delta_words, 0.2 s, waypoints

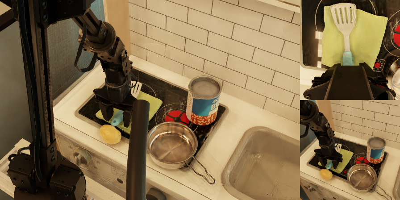R -62 574 501, 0 100 0, 92 0 -38, 32. Camera 601, 0 73 69, 100 0 0

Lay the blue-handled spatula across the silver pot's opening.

R down 7 near 1 tipaway 0
